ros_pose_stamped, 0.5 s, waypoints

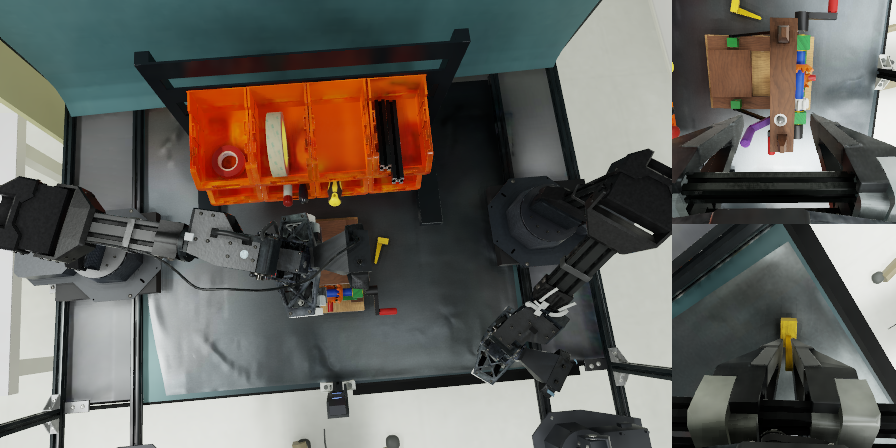R -267 -341 38, -14 -21 -97, -81 59 -2, 4. L -102 16 289, 0 -28 -96, -100 -1 0, 55. Camera -198 -10 1043, 22 -1 -98, -8 -100 0
right_pose: {position: {x: -0.2669, y: -0.3405, z: 0.0377}, orientation: {x: 0.450, y: -0.884, z: 0.065, w: 0.110}}
right_gripper: {position: 0.0042}
left_pose: {position: {x: -0.1023, y: 0.0164, z: 0.2888}, orientation: {x: 0.703, y: -0.696, z: 0.102, w: 0.099}}
left_gripper: {position: 0.0549}

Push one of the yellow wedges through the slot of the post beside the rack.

right_pose: {position: {x: -0.2741, y: -0.2710, z: 0.1186}, orientation: {x: 0.261, y: -0.952, z: -0.041, w: 0.157}}
right_gripper: {position: 0.0000}
left_pose: {position: {x: -0.1075, y: -0.0022, z: 0.3149}, orientation: {x: 0.749, y: -0.575, z: 0.305, w: 0.127}}
left_gripper: {position: 0.0562}
